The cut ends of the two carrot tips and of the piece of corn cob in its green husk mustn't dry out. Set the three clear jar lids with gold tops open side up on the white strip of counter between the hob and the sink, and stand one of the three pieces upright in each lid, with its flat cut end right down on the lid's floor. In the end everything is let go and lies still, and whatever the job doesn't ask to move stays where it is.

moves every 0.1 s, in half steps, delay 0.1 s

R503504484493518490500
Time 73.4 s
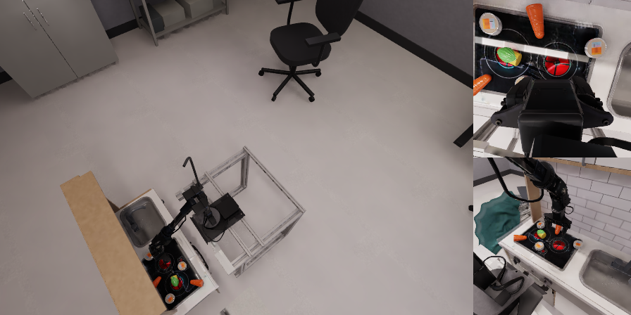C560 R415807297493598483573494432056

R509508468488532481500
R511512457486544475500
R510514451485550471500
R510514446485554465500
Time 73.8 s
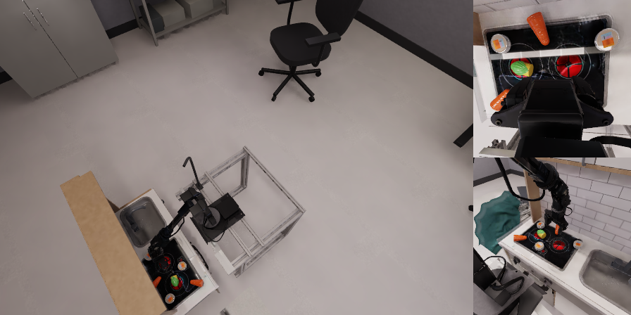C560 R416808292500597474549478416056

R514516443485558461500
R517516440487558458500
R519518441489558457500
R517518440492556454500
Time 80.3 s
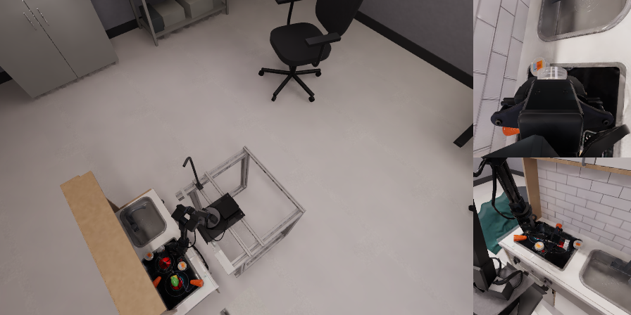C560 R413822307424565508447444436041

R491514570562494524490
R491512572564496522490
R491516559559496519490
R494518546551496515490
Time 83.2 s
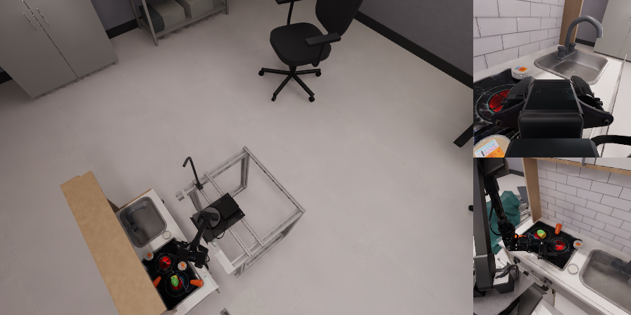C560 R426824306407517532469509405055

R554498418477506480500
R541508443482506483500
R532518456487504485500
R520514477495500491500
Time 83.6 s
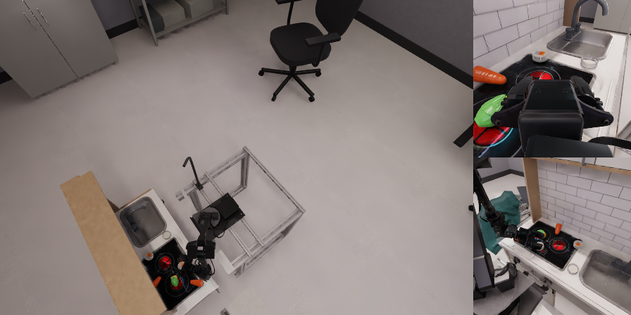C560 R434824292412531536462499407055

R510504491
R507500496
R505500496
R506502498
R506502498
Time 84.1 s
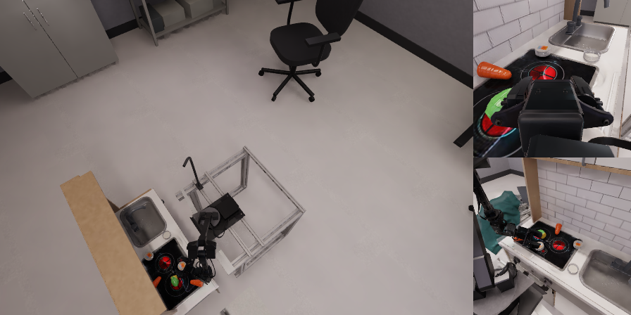C560 R435825290413533535462498408055

R504500499
hold
hold
hold
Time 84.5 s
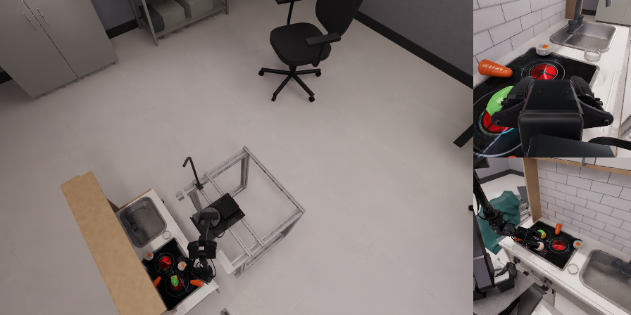C560 R436825290412534534463498407055

hold
R499512498
R499520496498500501500
R499520496
R501518496
R501514496497498503500
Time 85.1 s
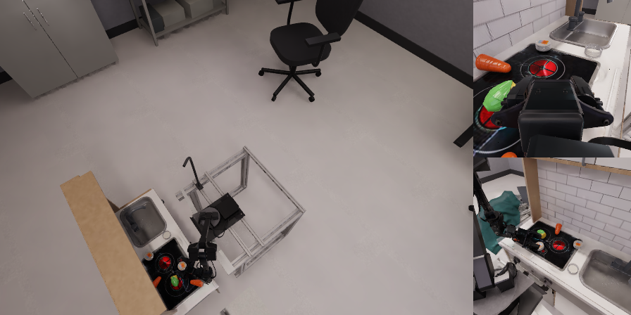C560 R436828290413534535463499407055

R499516496
R499516498
R499516498
R499512496
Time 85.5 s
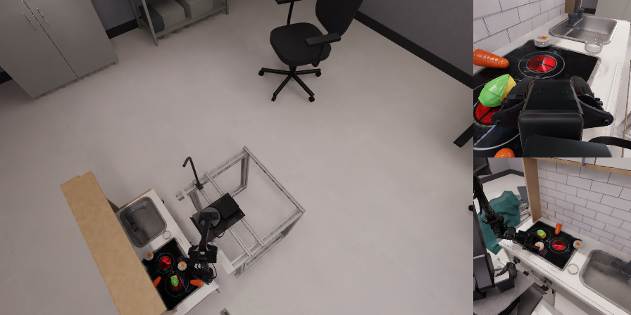C560 R436830290413534535463499407055

R499506496498500501460
R498502494496500501460
R499502496496500501460
R499502496498500501460
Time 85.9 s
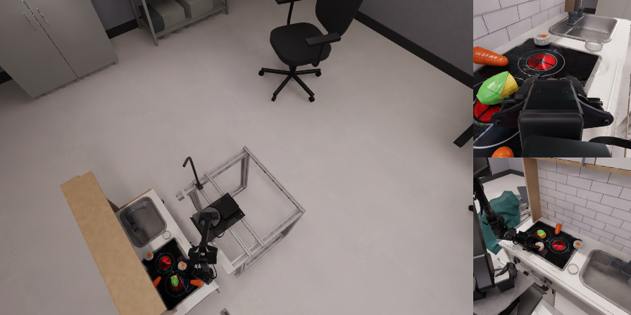C560 R436831290413534535462499407041

R498500494498500501460
R499502496
hold
hold
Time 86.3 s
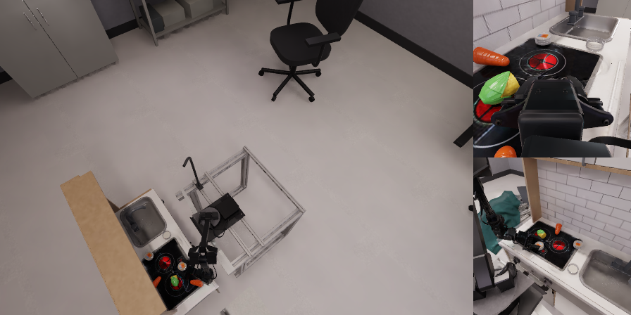C560 R436831290413534535463498407041

hold
R497470505498504501490
R495440510497508503490
R483430520476526512490
R473432527455540518490
R465460530440550523490
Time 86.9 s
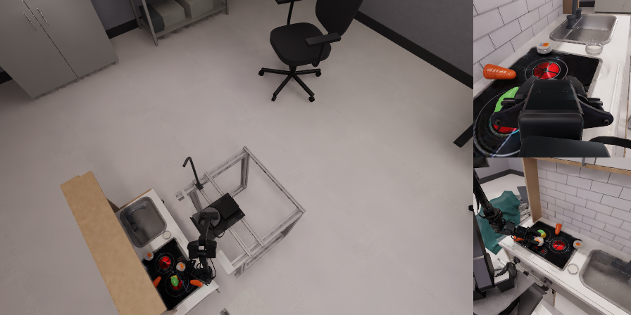C560 R435824289414536536456483412041

R461486529433556525490
R463502535438558528490
R463504537443558533490
R463506537444558535490
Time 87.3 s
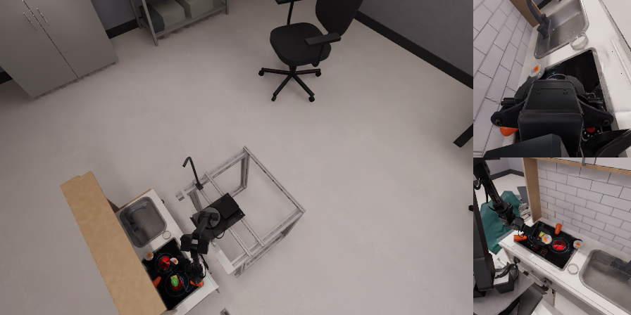C560 R428821295422538550439437453041

R465506534444560535490
R464504532444560536490
R464506532445560538490
R465506534446562542490
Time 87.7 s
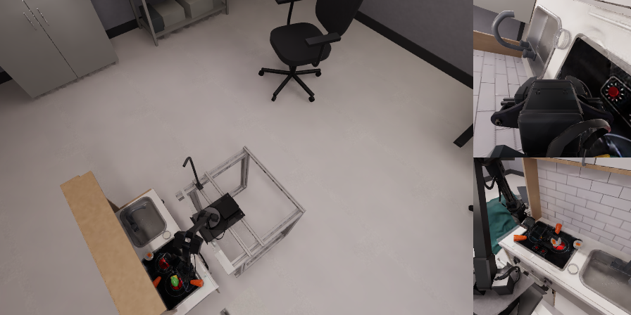C560 R421823299433543561454412511041

R465504534449562543490
R466506532451562545490
R467508534454564546490
R467508534456562547490
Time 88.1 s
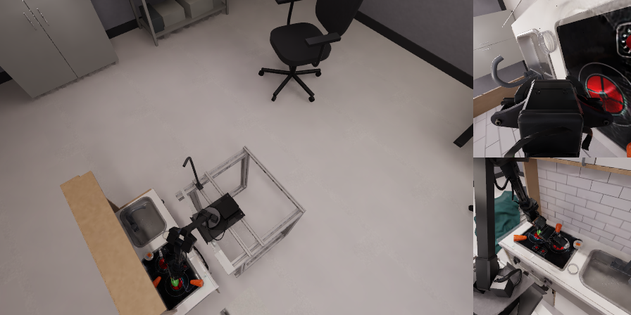C560 R413825303446548569501418558041

R467506534457564549490
R467508534459564549490
R467508534459564551490
R468510533463560549490
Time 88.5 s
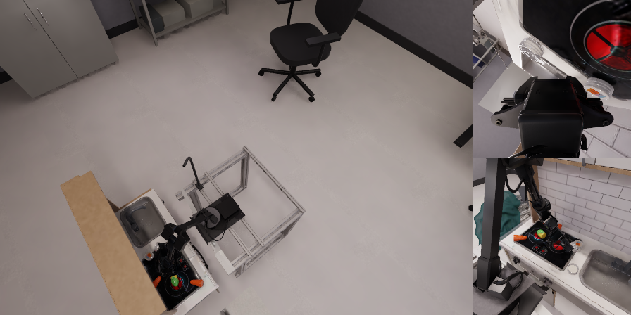C560 R405826308458554573556453568041

R470510532468558546490
R479512526477546534490
R484514522484532524490
R486520517489524518490
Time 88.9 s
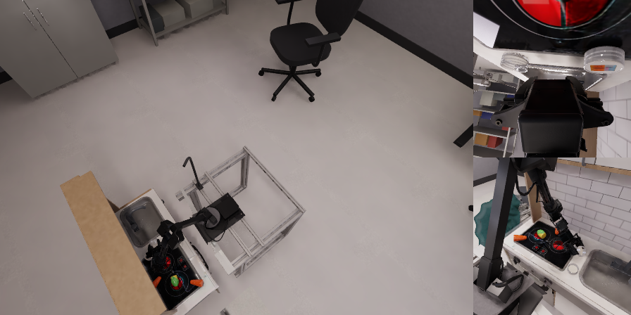C560 R399828312465558574587489549041

R488524514491520518490
R493522513495512510490
R499518511499506503490
R500510506500504500514
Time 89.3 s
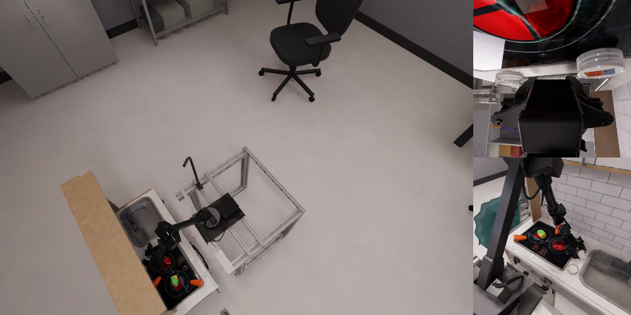C560 R397832314468559574592502538041

R500504506501502497512
R500498506501502497509
R502500506
R500498506
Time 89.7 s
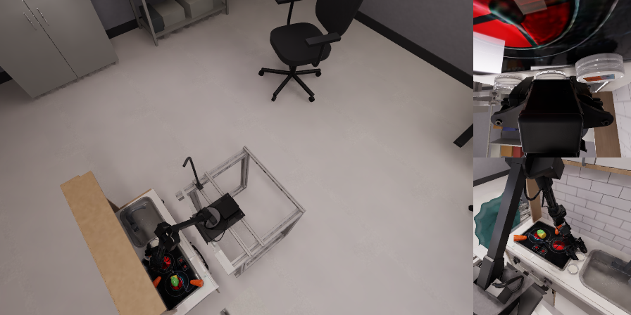C560 R397833314468559574592502538051

R500498506
R502500506
hold
hold
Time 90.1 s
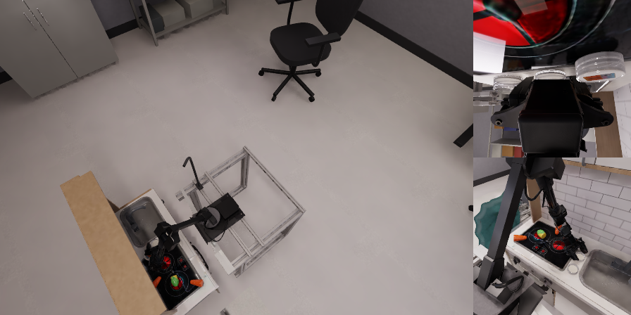C560 R396833314469559574593502537051

hold
R506480494502498499500
R513462489503498497500
R504460474504482501500
R490458463506468506500
R487476452509454508500
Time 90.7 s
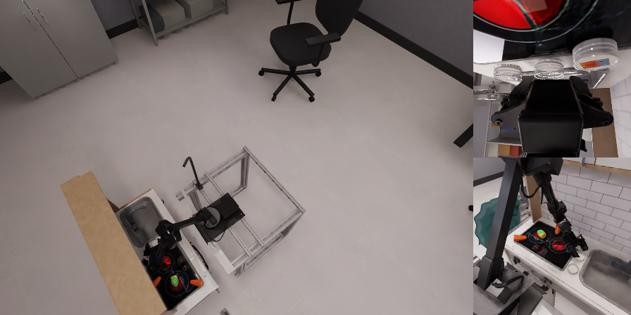C560 R396829312465559573591501542051

R484490444509448510500
R488496449509452508500
R492496454508458506500
R494506462504470505500
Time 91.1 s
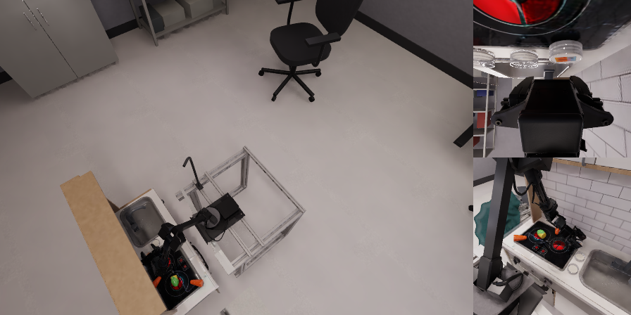C560 R393825303439549562571501570051

R496516468499480504500
R500514481499488503500
R503508491
R504504492
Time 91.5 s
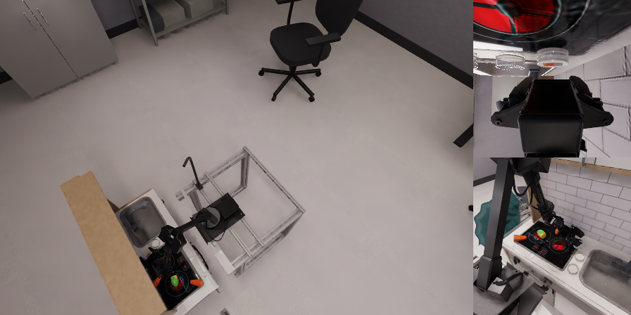C560 R392826300431547555563501578051

R504502492
R505502494
R505504494
R502502493
hold
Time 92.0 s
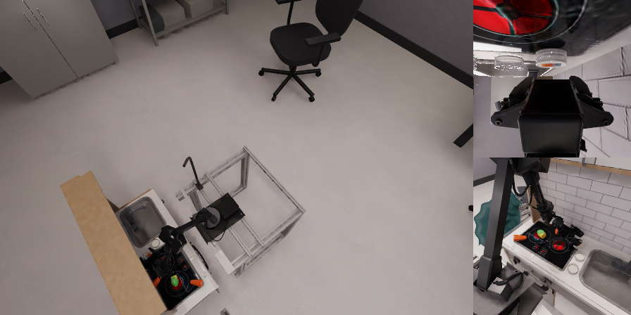C560 R392826299430547554562502578051

hold
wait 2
R502510499
R500520500
R501522502
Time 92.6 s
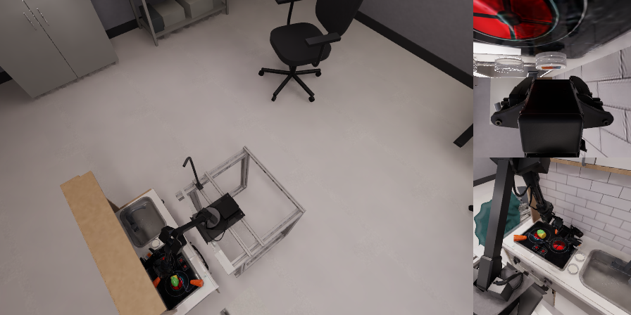C560 R392828299430547554562502579051

R499518498
R499514496
R499512498
R499512496
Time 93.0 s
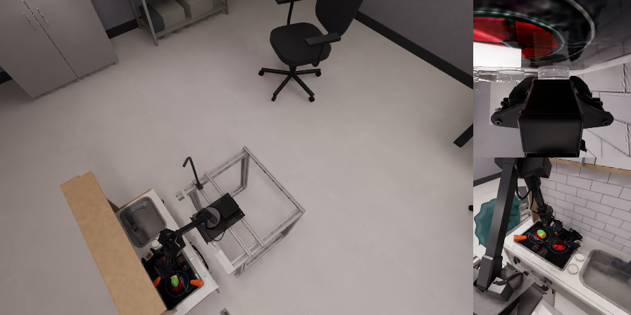C560 R393832299430547554562501579051

R497512499
R497506499500500500460
R497500499500502500460
R497500499498502501460
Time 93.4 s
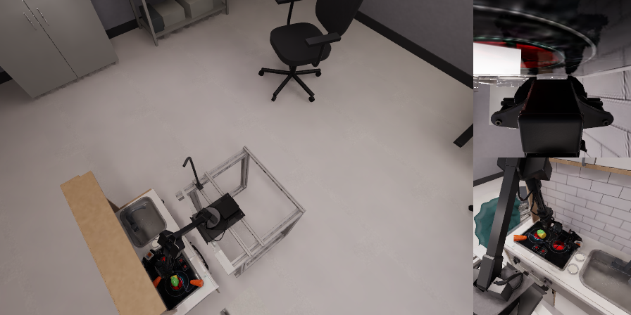C560 R393833299430547554562501579041

R499498496498500501460
R499500498500500500460
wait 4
R500474506506500498490
R500448515509498495490
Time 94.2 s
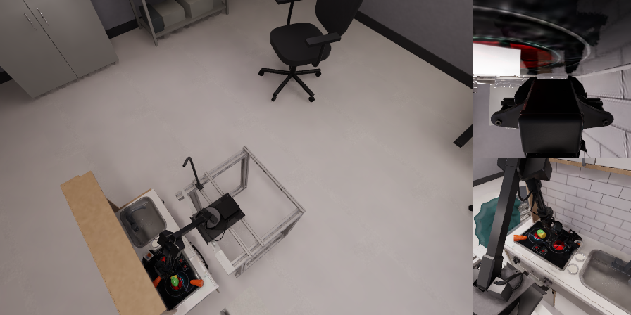C560 R392833299430547554561501579041

R493436511522478491490
R485432507534460487490
R487454511548450485490
R487472511553446483490
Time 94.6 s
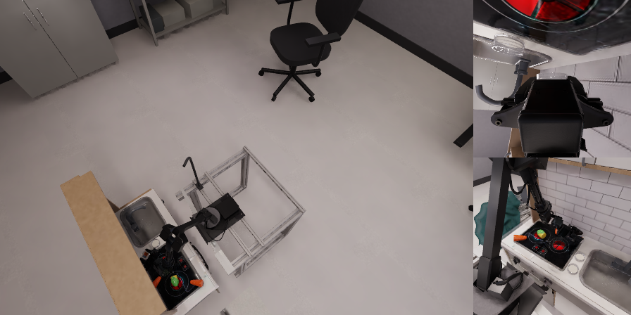C560 R392823298422542546541479589041

R488490514557446480490
R488496514557448482490
R492500513558448484490
R493502511558448484490
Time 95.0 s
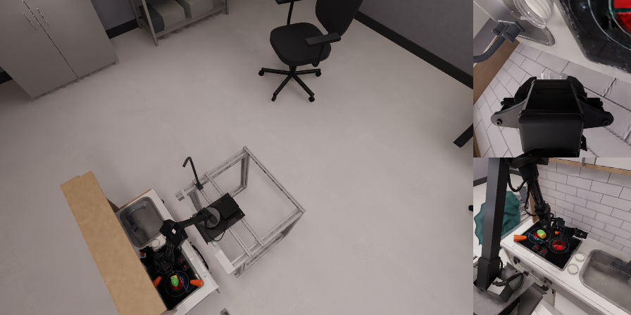C560 R390822300412538528499439579041

R492502513558448486490
R491500511559448488490
R494502514560448491490
R493504513559448494490
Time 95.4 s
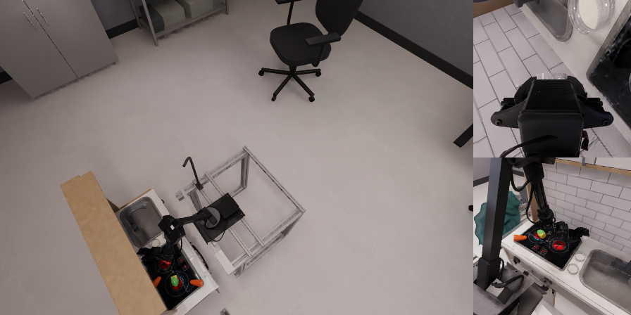C560 R388823301408539506466413536041

R496506514560450496490
R495502512560448498490
R496504514559446500490
R494502514558446503490
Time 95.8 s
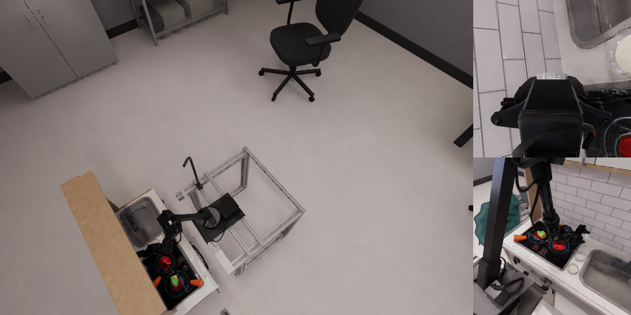C560 R387824302411543486461411478041

R495504516559446507490
R492502515556446512490
R490500514555446516490
R487496512554444519490
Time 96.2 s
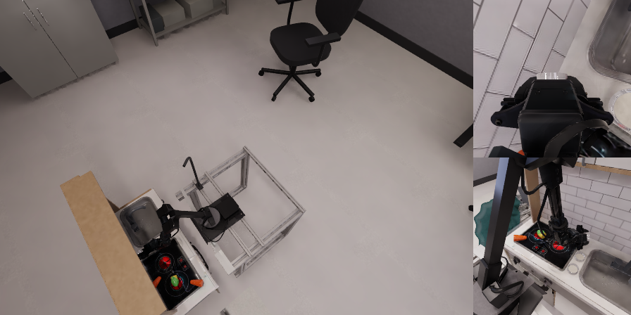C560 R386825303419548468487430429041

R488500514555444520490
R491508519553444523490
R491508518547450523490
R491508518542456520490
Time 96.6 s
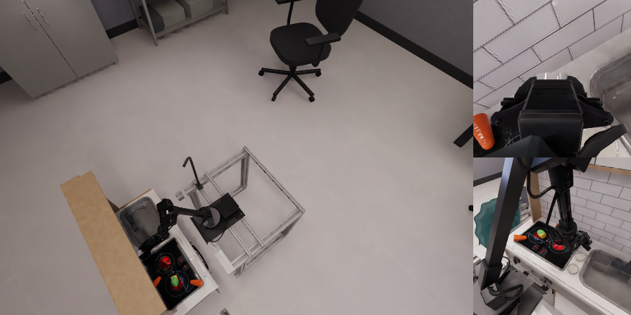C560 R385825304429553454532466412041

R492508515533464517490
R492512515525474513490
R495520512520480510490
R495522510514484510490
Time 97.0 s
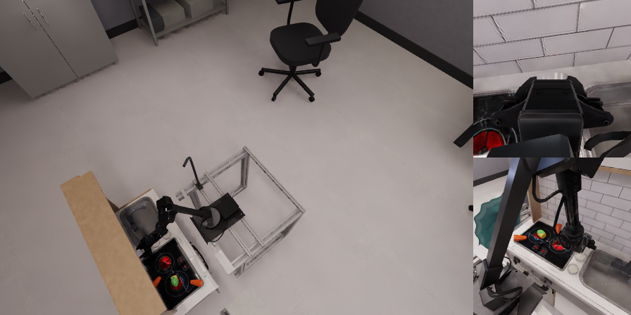C560 R383827305435556448557491418041

R495520510508492506490
R495518512
R494506506499502504514
R495502506499502503512
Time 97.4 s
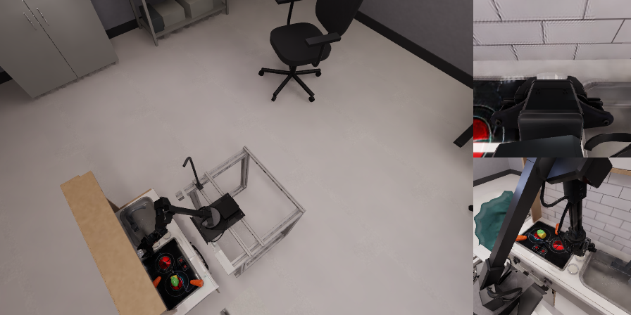C560 R383831306437558448562497422041

R495498506501500502509
R495496506
R495498506
R495496504
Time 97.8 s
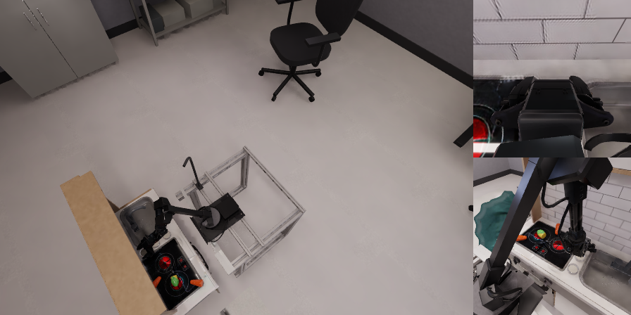C560 R383831306437558448562498422051

R497498503
hold
hold
hold
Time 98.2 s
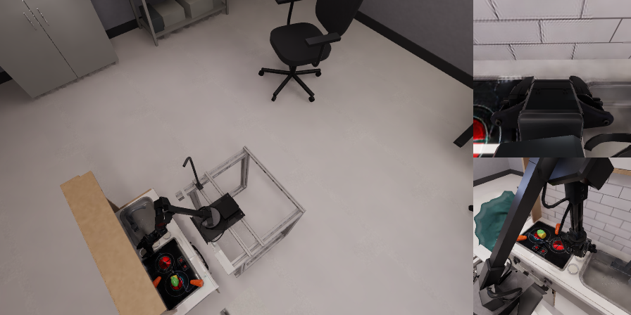C560 R383831307437558449562498421051

hold
R511480496499498498500
R521460493501496496500
R531456471502490493500
R543462451505484490500
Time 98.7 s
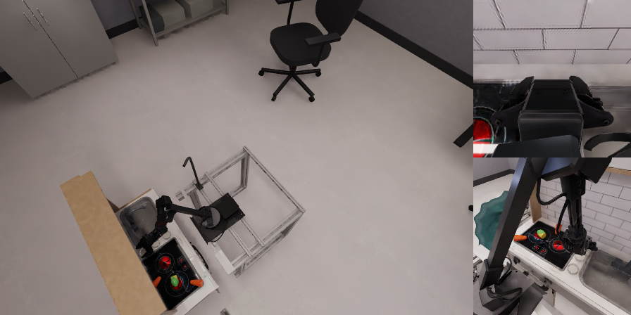C560 R384827306437558448562498422051

R553472422507476489493
R559474402507470489493
R566478395510470491500
R568480397511472494500
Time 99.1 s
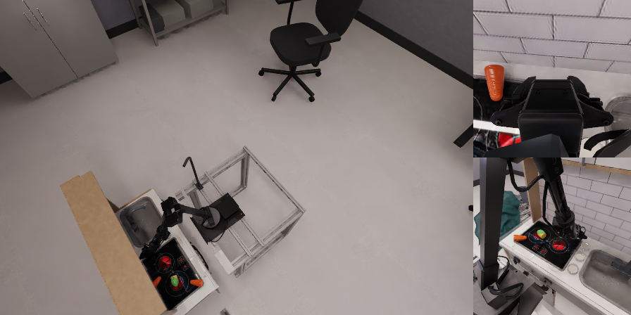C560 R393822292451566443573496432045

R557482409508476498500
R549484422506478498500
R536504447504486499500
R526522462502490499500
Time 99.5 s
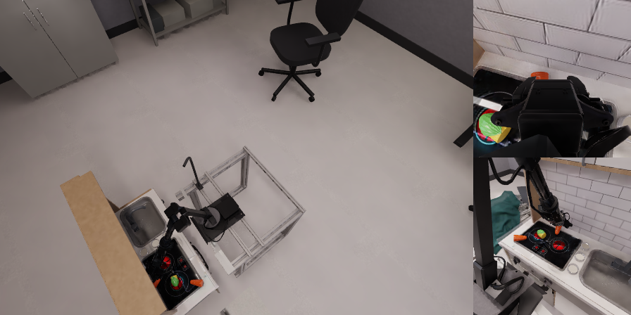C560 R402820276462571441582497443045

R517518480
R512512492
R507504496
R505502496
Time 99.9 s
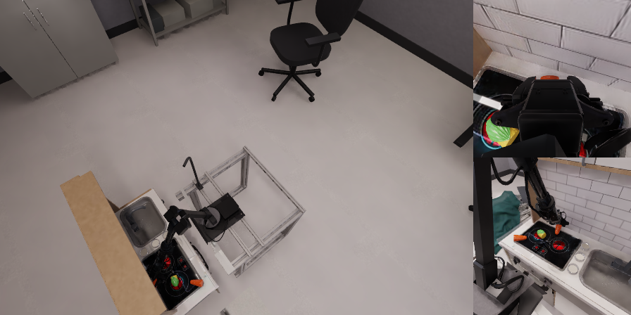C560 R404822273463571441584498446045

R505504496
R505504496
R506502498
hold
hold
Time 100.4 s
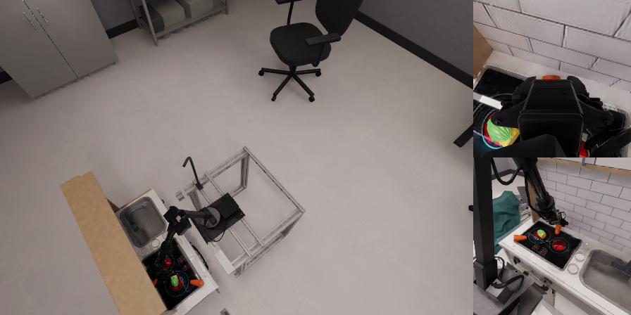C560 R405822273464572440584498446045

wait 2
R500516500
R499528498
R502532499
R502526499
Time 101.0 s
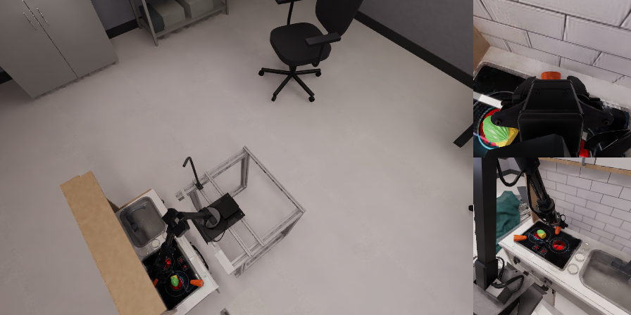C560 R405826273464572441584498446045

R499518498
R498516501
R500514500
R498514501
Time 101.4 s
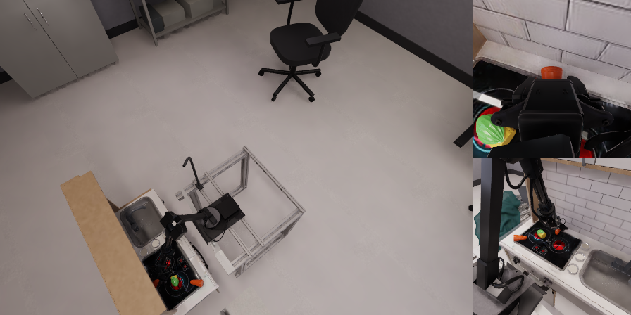C560 R405829273464572441584498446045

R497514499
R498512501
R498506501498502501460
R497500499498500501460
